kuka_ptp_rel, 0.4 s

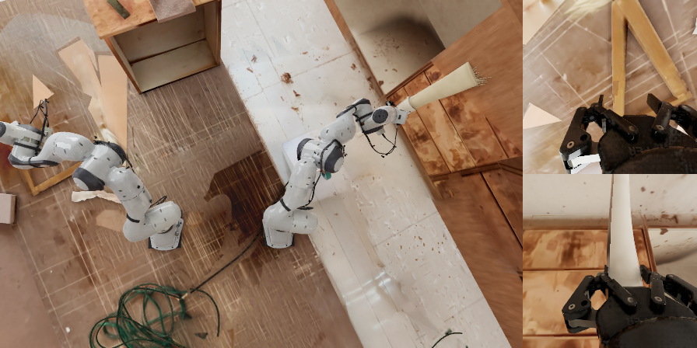R joints -10 56 -45 -84 46 169 -6, 587 -955 220, 32 -66 -68, 90 44 0, 67. L joints 27 45 40 -89 -32 122 -10, 374 904 123, 0 0 -100, -99 11 0, 88. Camera -7 0 1842, 15 -12 -98, -1 -99 12

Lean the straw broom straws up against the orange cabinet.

R: PTP_REL {A1 -0.13, A2 0.02, A3 0.17, A4 0.07, A5 -0.33, A6 0.09, A7 0.26}
R: GRIP(26.6)
L: GRIP(87.4)
